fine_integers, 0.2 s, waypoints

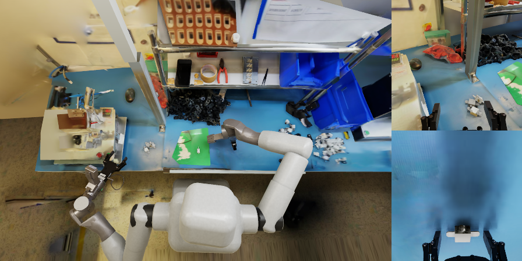R 398 -190 17, 2 -25 -97, 100 8 0, 69. L 258 432 199, 88 -38 -27, -39 -92 2, 70. Camera 72 30 1203, 32 1 -95, 3 -100 -1
39770,-18982,1728,19970,21580,-2579,6867,25842,43217,19874,22694,-4415,17190,7020

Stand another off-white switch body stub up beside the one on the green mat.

39829,-18837,1489,19325,21102,-3389,6960,25842,43217,19874,22694,-4415,17190,7020
